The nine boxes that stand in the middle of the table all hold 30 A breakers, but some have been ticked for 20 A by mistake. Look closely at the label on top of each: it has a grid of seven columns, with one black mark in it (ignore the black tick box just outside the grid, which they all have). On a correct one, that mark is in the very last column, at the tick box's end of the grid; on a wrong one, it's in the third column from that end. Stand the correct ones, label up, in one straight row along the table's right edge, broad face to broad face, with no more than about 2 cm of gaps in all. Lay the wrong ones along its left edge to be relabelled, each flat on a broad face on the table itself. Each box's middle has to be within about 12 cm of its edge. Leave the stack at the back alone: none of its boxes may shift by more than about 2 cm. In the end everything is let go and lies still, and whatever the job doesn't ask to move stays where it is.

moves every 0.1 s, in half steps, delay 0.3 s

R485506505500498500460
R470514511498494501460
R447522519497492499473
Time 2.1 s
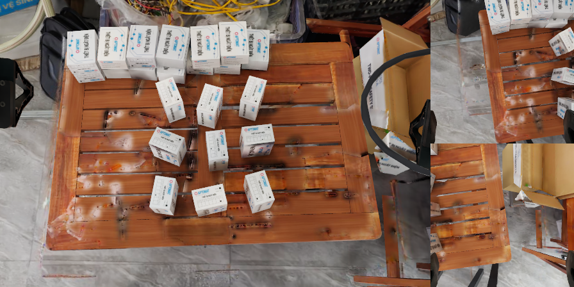C571 R572608288503589546600500493098 L437605299504588547600500491098

R435524525499494498491
R431526527500496500500
R433526526498498501500
R435528525498498501500
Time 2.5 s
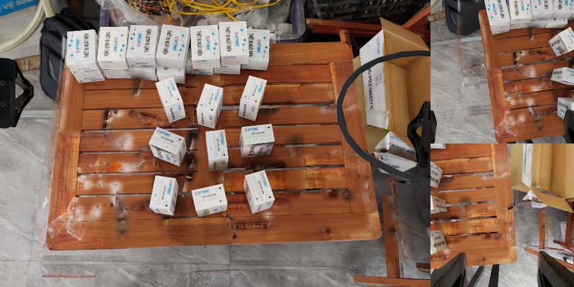C571 R565611290500590544600500500053 L437605299504588547600500491098

R432530528497498499500
R432534528497498499500
R432532528497498499500
R433532528497500499500
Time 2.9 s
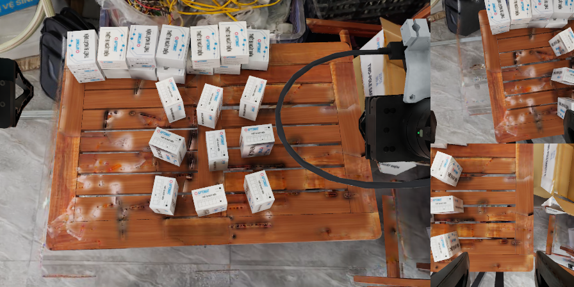C571 R553616294497590543600500507051 L437605299504588547600500491098

R432532528497498499500
R432532528497498499500
R432532528497498499500
R430532529498498501500
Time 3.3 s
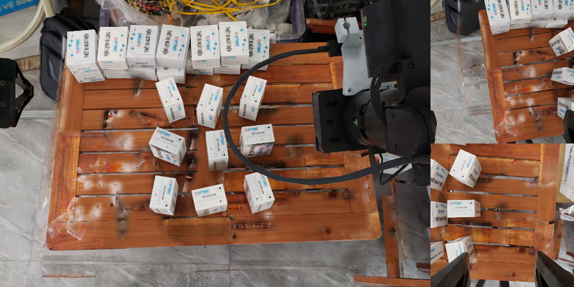C571 R540622298495591540599499513051 L437605299504588547600500491098

R428528530498496501500
R426526530500496500500
R425520535503496501500
R423510540505496502500
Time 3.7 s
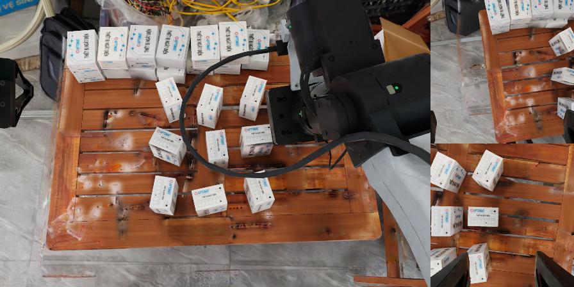C571 R528629302494593537598499519051 L437605299504588547600500491098

R423506540505496502500
R421508541505494502500
R419510541505494502500
R419510541506494504500
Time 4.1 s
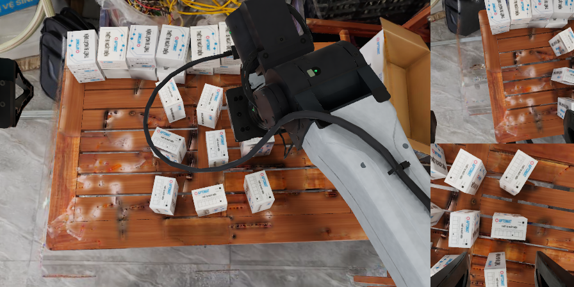C571 R517636305493594532597499524051 L437605299504588547600500491098

R418512539506494504500
R418514539505494502500
R417516540503492503500
R419520541503492503500
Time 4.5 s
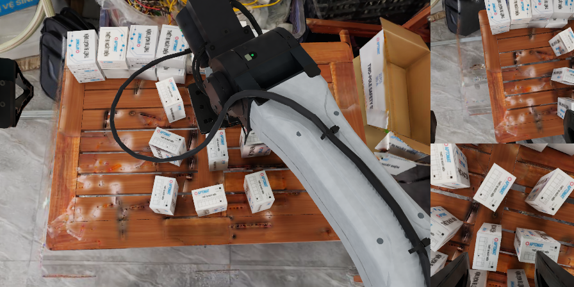C571 R505642310492595530595499530051 L437605299504588547600500491098

R427522539504494505500
R446512528504496505500
R454510525506496504500
R458508525506498506500
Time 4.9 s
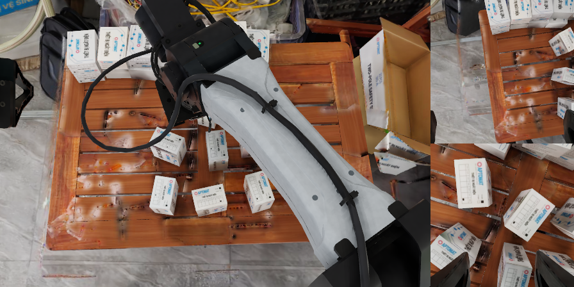C571 R493648315491596528594499535051 L437605299504588547600500491098

R458510525506496506500
R461512520504498505500
R466504518504498505500
R470500517505498507500
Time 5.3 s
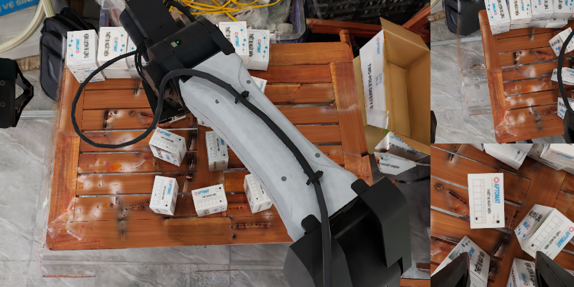C571 R488653317490596528593499537051 L437605299504588547600500491098

R474498516506498506500
R476500515506498506500
R477506514504498505500
R481512511
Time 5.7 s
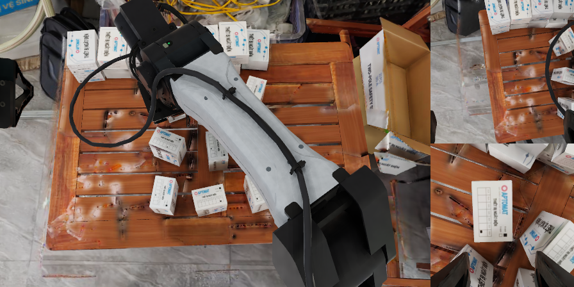C571 R486656319490596527593499538051 L437605299504588547600500491098

R480514509
R482506509
R485502505
R485498505
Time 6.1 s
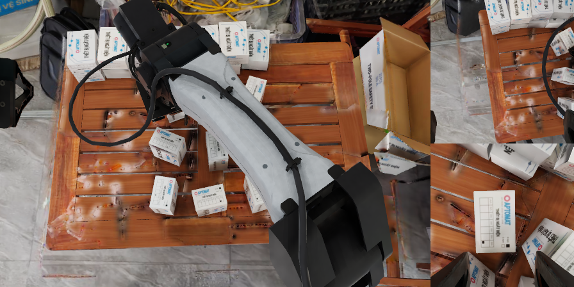C571 R485657321490595528593499538051 L437605299504588547600500491098

R485498505
R485498505
R485498505
R485498505
R485498505
R485498505
R487496505
R487492505
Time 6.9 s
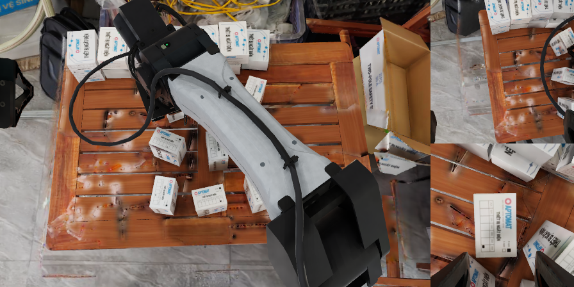C571 R485658321490595528593499538051 L437605299504588547600500491098

R491490503
R492490503
R493492505
R492492503
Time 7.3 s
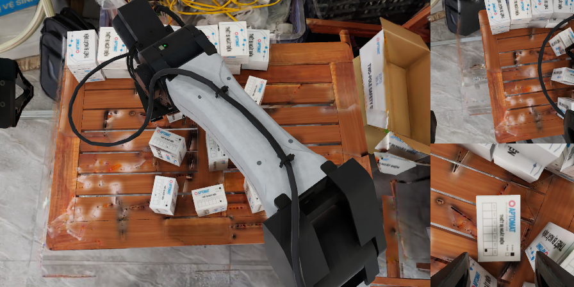C571 R484659321489595528592499538051 L437605299504588547600500491098

R492492503
R494492502
R495492504
R495492504
R495492504
R495492504
R495492504
R495492504
R497512510501504502500
R499532515500508500500
R502552516497510499500
R505562513497512497500
R508558510497510497500
R512556504494508496500
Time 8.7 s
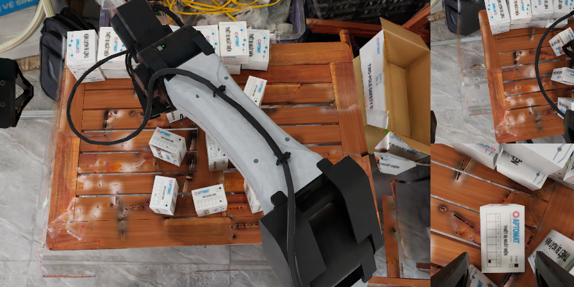C571 R482661323488595530592500538051 L437605299504588547600500491098

R516552498494508496500
R518546498494506496500
R521536495494506494460
R521526493494506496460
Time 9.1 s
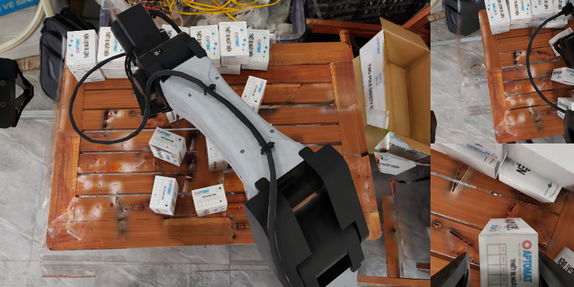C571 R480667326487594531593501536051 L437605299504588547600500491098

R521524493494506496470
R521524493494506496470
R521524493494506496470
R521506493494506496490 L513506500500498500471
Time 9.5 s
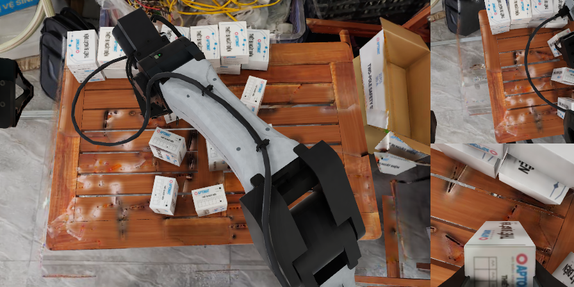C571 R480669326487594531593501536032 L437605299504588547600500491098

R521490493494506496490 L525512500500498500471
R516462492494506496490 L544520497502496499486
R514432497497506497490 L556520495506494500500
R502408512505504502490 L561520491506490500500
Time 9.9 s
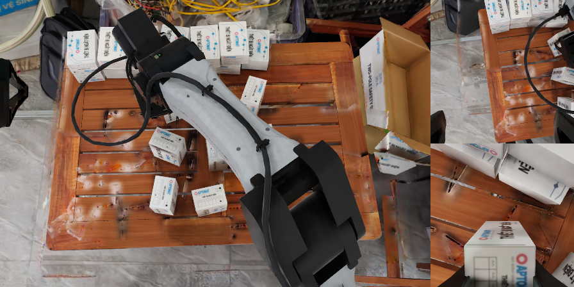C571 R480669326487594530593501536032 L437606299504589546600500491077

R500398517508504504490 L559518492506486500500
R505400513508504504490 L556520495506484500500
R508404512507504502490 L552522497506484500500
R523412511505504502490 L551522495506484498500
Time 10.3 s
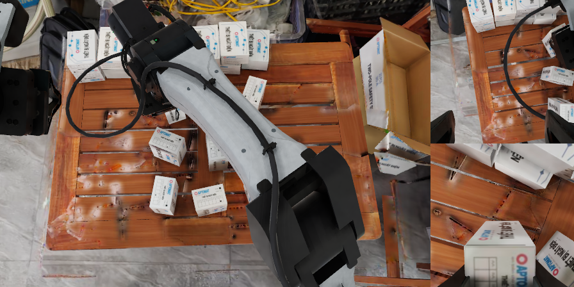C571 R482661324491596526593499536032 L448611299505589546599501489070

R534418511505504502490 L552520497506484498500
R557430512505494502490 L554520496508484499500
R569440510504484501490 L554522498508484499500
R583452500503470501490 L552526498506484500500
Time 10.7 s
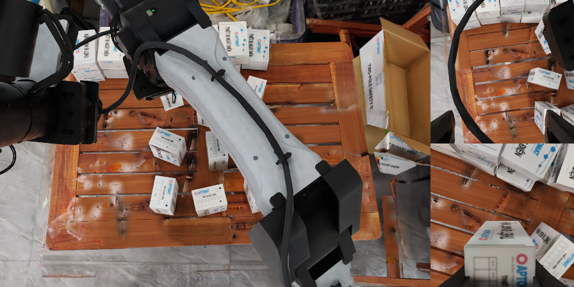C571 R483647324490596527594500535032 L459616299503588546600501491070

R589448488505462502490 L552526503504484501500
R588448486508454506490 L554530504504484501500
R586454485508452506490 L556532503504484501500
R583466483508448506490 L556530502504484501500
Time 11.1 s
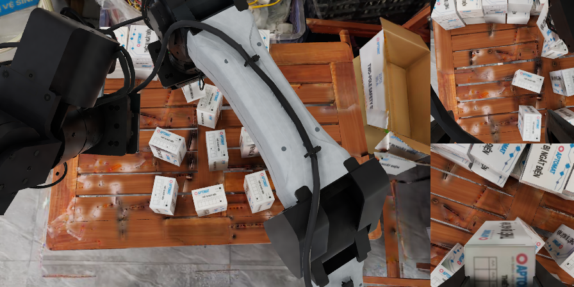C571 R493644326490597524592499540032 L469620297502587549600501494070

R581476482506448504490 L556530503504484501500
R581478482506446504490 L556530503506486500500
R579474483508446506490 L558530503506486500500
R576474482509446507490 L558530501506486500500
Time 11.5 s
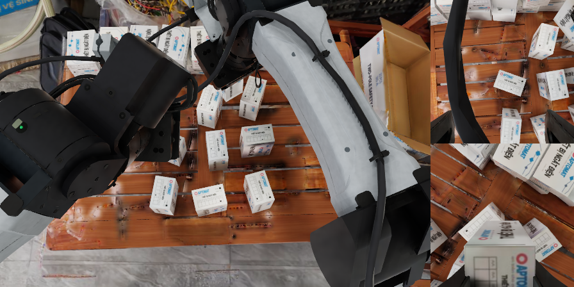C571 R508643325484596521582501557032 L480625297500587549600502497070

R576472480509446507490 L558530503506486500500
R575474478509446507490 L561524506508488497500
R575476478508446506490 L563520505508488497500
R575478478509446507490 L566514506509488497500
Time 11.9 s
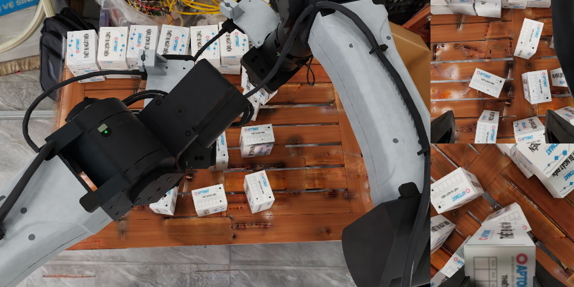C571 R524645325477596515565503576032 L491633296497587550600503501070

R574480480509446507490 L571510509511488494500
R571488485511444507490 L572508511513488493500
R569496492511444507490 L572510511511490494500
R566514496509446507490 L570514511511490494500
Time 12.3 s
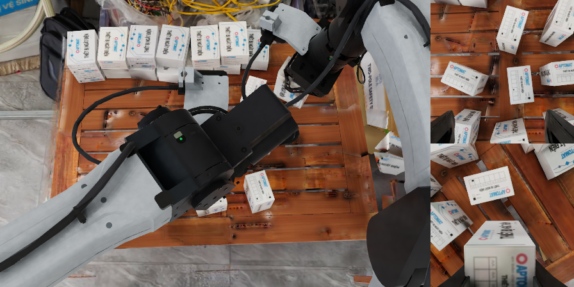C571 R536645322473596510550505587032 L499639295493587549600506504070

R564528496506446506490 L570518513511490494500
R552540497506446506490 L569522514511490494500
R540544499508450506490 L562524514511490494500
R522528496508460506490 L545512514511492494500
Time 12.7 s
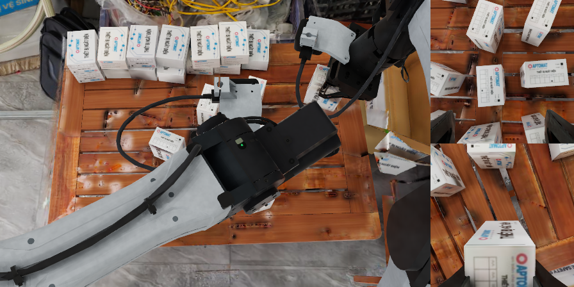C571 R549648321470595504528505596032 L510644296492586550600506507070

R511530494506470506490 L535510515509494495500
R506534492505476507490 L530510519509496495500
R504540488498482507490 L529512517509496495500
R504536488496486506490 L524514515508498497500
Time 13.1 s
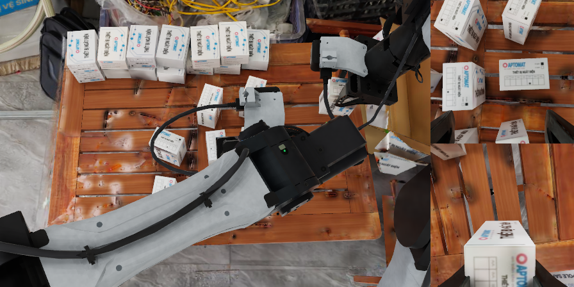C571 R556655321469595499507503600032 L517650297490585551599505510070

R503526490498490505490 L519506512508498497500
R501522491499494504490 L515506512506498498500
R502518489499496504490 L512506511506498498500
R502518489498498505490 L510508511
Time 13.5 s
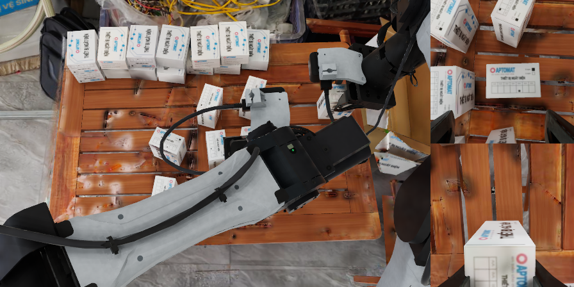C571 R556660321468595497498502600032 L520653298491585552599504511070

R502516489498500505490 L507512513
R501518491 L504514511
R502516489496500506490 L499518509
R502510489496500506490 L496516508
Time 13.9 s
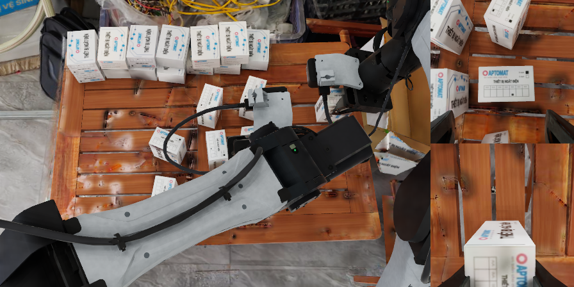C571 R556664321468595497495502600032 L521654299492584553599502511070

R502506489 L496512506
R500504489 L498510505
R500504489 L497510503
R500502489 L497510503
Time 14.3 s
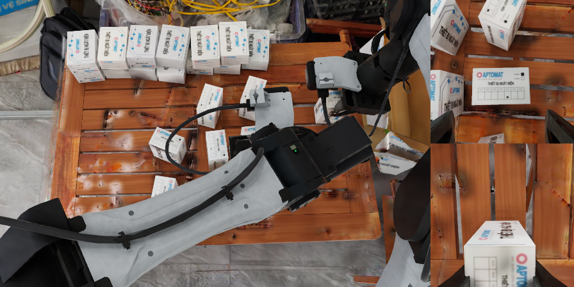C571 R556665321468595497495502600032 L522655300493584553599501511070

R500502489 L497510503
R500502489 L499508504
R500504489 L498508505
R500504489 L498506505
R501502491 L497504503
R499500492 L499504503
R500500494 L499504503
R500500494 L497504503
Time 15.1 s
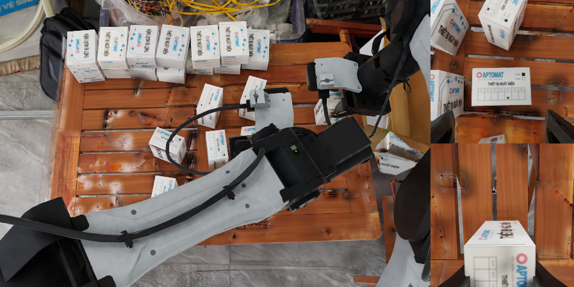C571 R556666321467594496495502600032 L522656300493584553599501512070

R500500494 L498504505
R500500494 L497504503
R500500494 L499504503
R500500494 L499504503
R500502494 L498504505
R500502494 L498504505
R500500494 L499504503
R500500494 L499504503
R501500496 L499504503
R496506495 L496524512501500504507
R494512494 L493542517500500506507
R493510492 L490540514499500509500
R492510494499502504490 L486540515499500509500
R492508496 L488534519
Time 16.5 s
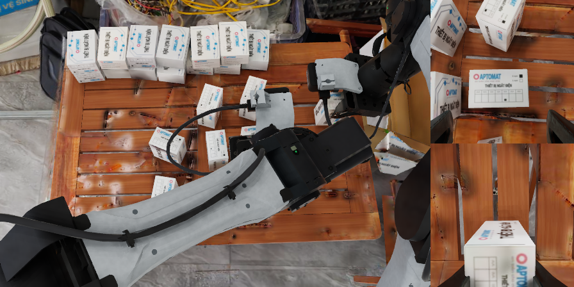C571 R556666320467594496495503600032 L523657300493584554599501512074

R490508495 L488534519
R492502494 L486526515498502507500
R492504496 L489522512498502507500
R494506496 L492520513
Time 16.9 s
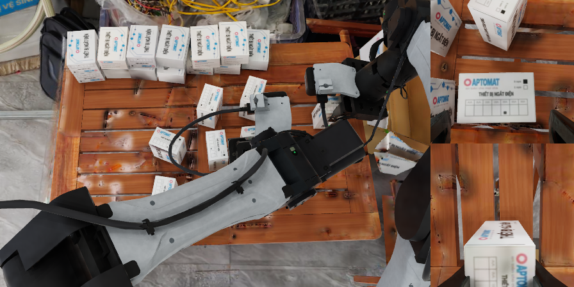C571 R556669320466594496495503600032 L522663302492584554599502512076

R492510494 L494522513
R492512494497502503490 L491524512
R492514494 L491518510
R494516496 L491518510
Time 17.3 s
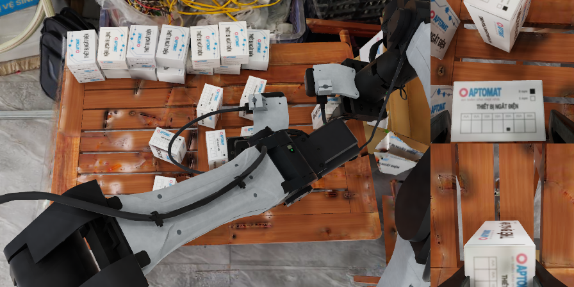C571 R556669320466594496495503600032 L522666304491584554599503511076

R494520496 L491518512
R494520496 L493516509
R492520494497502503515 L492512507499500503460
R492520496497502503515 L493508505499500503460
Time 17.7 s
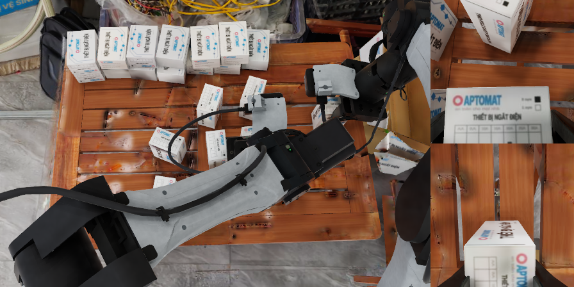C571 R556669320466594496495502600032 L522669304491584554599504511076

R494518496497502503512 L493506505499500503460
R495508493 L493506505499500503460
R496506495 L493506505499500503460
R496506495 L493506505499500503460
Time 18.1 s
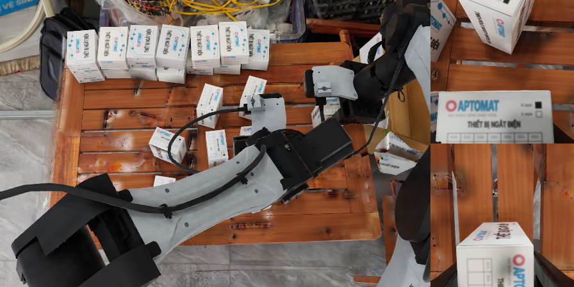C571 R556671320466594497495502600045 L521670305491584554599504511051

R496504495 L493506505
R496504495 L493506505
R494504496 L493506505
R494504496 L493506505
R496504495 L493506505
R496504495 L493506505
R496504495 L493506505
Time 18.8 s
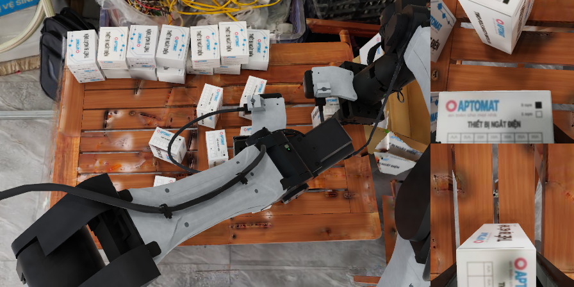C571 R556671320465594496495502600045 L521670305491584554599504511051

R496504495 L493506505
R496506495 L493506505
R496504495 L494506502
R497502499 L494506502
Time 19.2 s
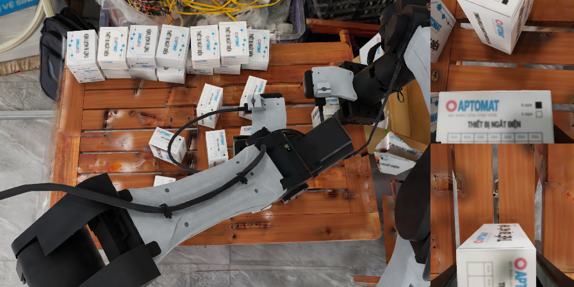C571 R556671320465594496495502600045 L521670305491584554599504511051

L494506502
L494506502
L494506502
L494490502
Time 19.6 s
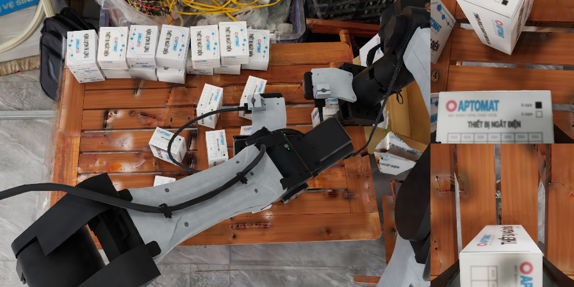C571 R555672319465593496495503600045 L521670305491584554599504511051

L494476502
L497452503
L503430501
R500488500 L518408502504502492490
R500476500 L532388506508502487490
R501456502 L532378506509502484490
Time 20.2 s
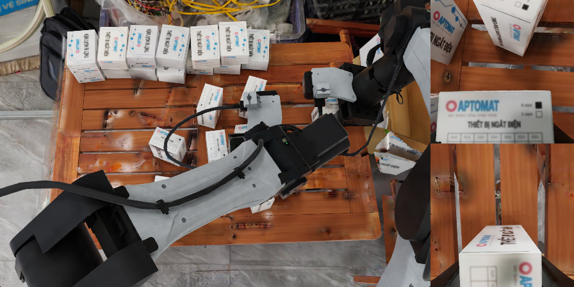C571 R555672319465593496496503600045 L518669305486585551599509512051

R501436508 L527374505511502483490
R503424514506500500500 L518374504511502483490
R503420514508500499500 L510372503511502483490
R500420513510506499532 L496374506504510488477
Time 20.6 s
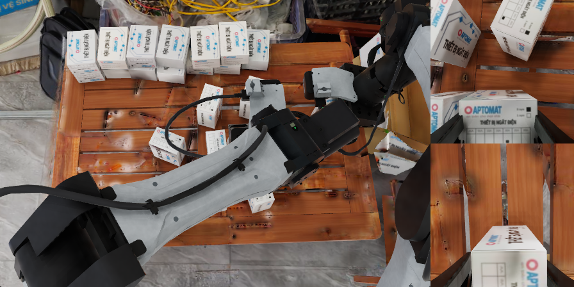C571 R555669318464593493496506600045 L518661306483585549598513512051

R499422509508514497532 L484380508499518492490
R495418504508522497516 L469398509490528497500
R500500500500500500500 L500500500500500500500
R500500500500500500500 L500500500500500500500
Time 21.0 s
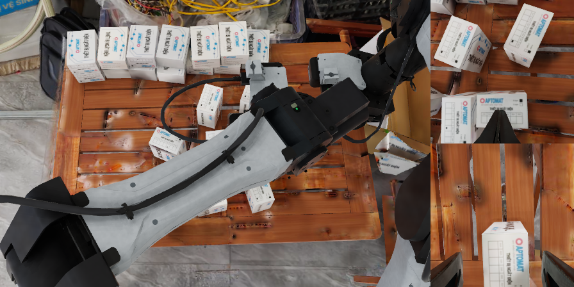C571 R555661318464593492498507600069 L515650307482586549598514511000

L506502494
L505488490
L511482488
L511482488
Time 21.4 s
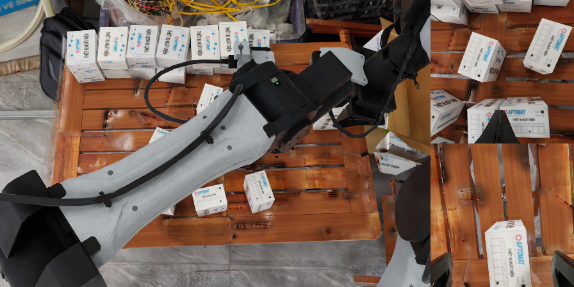C571 R555659318464593493503509600077 L511648310480587546598518508000

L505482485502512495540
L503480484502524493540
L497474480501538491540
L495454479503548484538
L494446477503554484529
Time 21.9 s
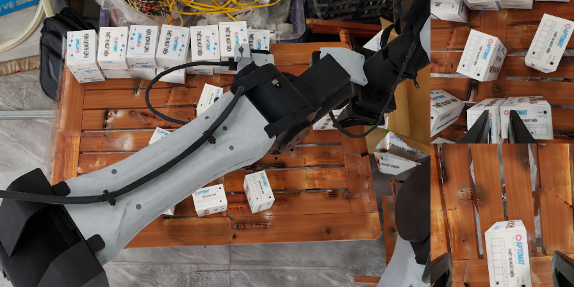C571 R555659318464593493503509600077 L510650309480587545598520506028

L493452473499558485510
L496460472498560488500
L498464471498560488500
L502464470499562485500
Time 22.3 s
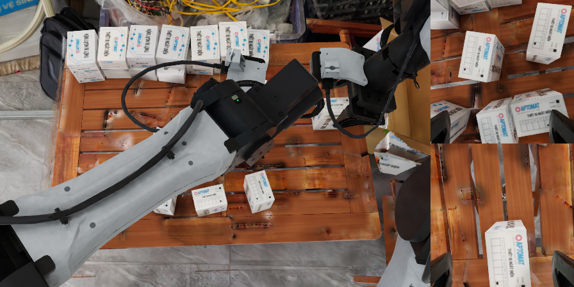C571 R555659318464593493502509600077 L507650308492587548598516487077

L504464469499562485500
L504464469499564485500
L506464468500564483500
L508464468500566483500
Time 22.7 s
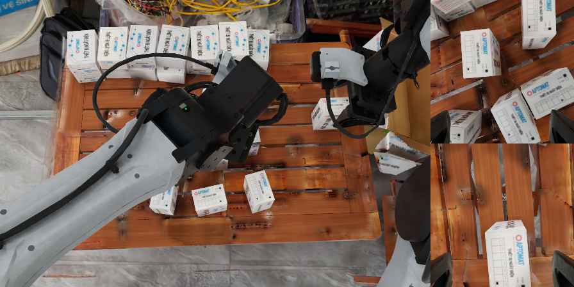C571 R555659318464593493502509600077 L503649307507589546592512463077

L510464467502566482500
L511466466502566480500
L511468466503566480500
L513468466503566480500
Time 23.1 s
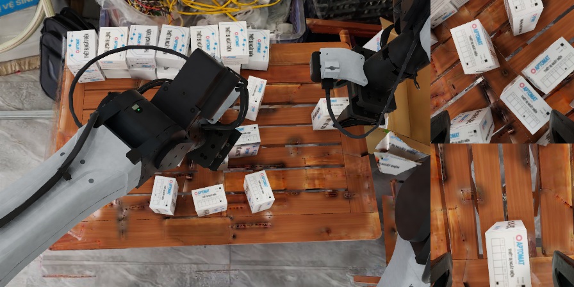C571 R555659318464593493502509600077 L498649305520590539580508440077

L515470465505568479500
L520474467505568477500
L522480465503568478500
L529484467503566478500
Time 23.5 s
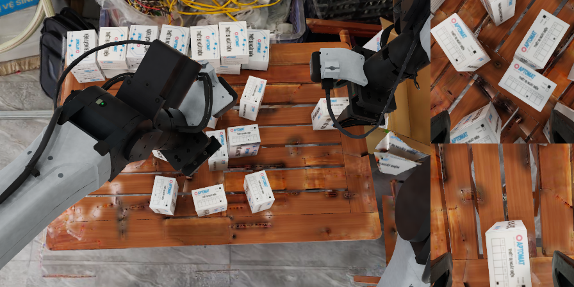C571 R555659318464593493502509600077 L495650303533590529561503421077

L532492470502564480500
L533492473500550483500
L533488480503542484500
L535478485504536482500
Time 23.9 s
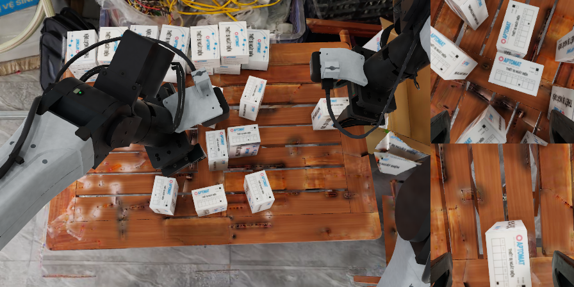C571 R555659318464593493502509600077 L494651301545587518538500407077

L532480489503532484500
L533478491503524484500
L535472496505516485500
L534466499505512485500
